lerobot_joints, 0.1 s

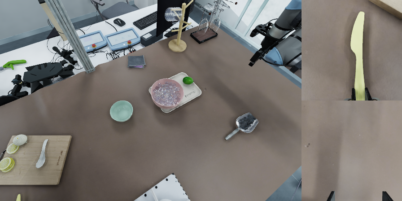R joints 92 -108 108 -95 134 -10, 342 -840 205, -5 -1 -100, 8 -100 1, 87. L joints -30 -69 -111 -133 -111 -68, 267 538 28, 0 -1 -100, -1 -100 1, 20. Camera 153 -21 799, 42 -26 -87, -52 -85 0
{"right_j1.pos": 92.4, "right_j2.pos": -108.2, "right_j3.pos": 107.6, "right_j4.pos": -94.7, "right_j5.pos": 133.5, "right_j6.pos": -10.2, "right_grip.pos": 99, "left_j1.pos": -30.3, "left_j2.pos": -69.1, "left_j3.pos": -110.6, "left_j4.pos": -132.9, "left_j5.pos": -110.7, "left_j6.pos": -67.6, "left_grip.pos": 23}

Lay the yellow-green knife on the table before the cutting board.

{"right_j1.pos": 92.4, "right_j2.pos": -108.2, "right_j3.pos": 107.6, "right_j4.pos": -94.7, "right_j5.pos": 133.5, "right_j6.pos": -10.2, "right_grip.pos": 100, "left_j1.pos": -29.7, "left_j2.pos": -69.6, "left_j3.pos": -109.4, "left_j4.pos": -133.8, "left_j5.pos": -110.2, "left_j6.pos": -68.2, "left_grip.pos": 41}
